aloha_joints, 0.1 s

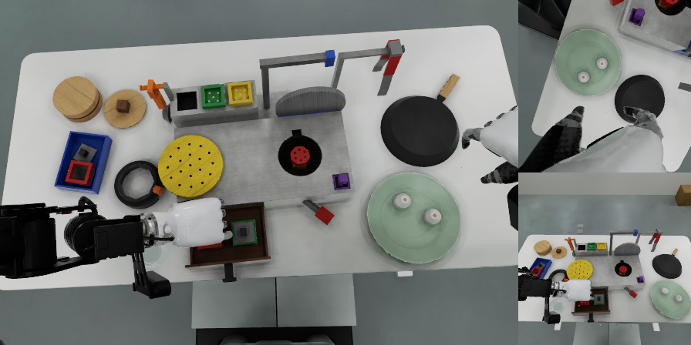R joints 78 -89 5 110 -93 21 14, 349 -332 210, 3 17 -99, 93 36 9, 50, tips 0 115 196, 2 182 210, -15 120 159, -37 126 155, -58 132 150. L joints -94 38 46 -105 121 22 0, 284 115 42, 3 -4 -100, 8 -100 4, 45, tips 5 97 200, 6 174 212, 18 115 159, 40 119 155, 62 123 151. Camera 146 -8 861, 30 2 -95, -5 -100 -4
[-1.635, 0.661, 0.797, -1.830, 2.106, 0.377, -0.004, 0.44, 0.005, 0.097, 0.200, 0.006, 0.174, 0.212, 0.018, 0.115, 0.159, 0.040, 0.119, 0.155, 0.062, 0.123, 0.151, 1.359, -1.559, 0.096, 1.928, -1.631, 0.374, 0.237, 0.52, 0.000, 0.115, 0.196, 0.002, 0.182, 0.210, -0.015, 0.120, 0.159, -0.037, 0.126, 0.155, -0.058, 0.132, 0.150]

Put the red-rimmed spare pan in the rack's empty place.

[-1.656, 0.676, 0.798, -1.845, 2.095, 0.369, -0.019, 0.00, 0.005, 0.097, 0.200, 0.006, 0.174, 0.212, 0.018, 0.115, 0.159, 0.040, 0.119, 0.155, 0.062, 0.123, 0.151, 1.359, -1.559, 0.096, 1.928, -1.631, 0.374, 0.237, 0.57, 0.000, 0.116, 0.196, 0.002, 0.181, 0.210, -0.015, 0.120, 0.159, -0.037, 0.126, 0.155, -0.058, 0.132, 0.150]
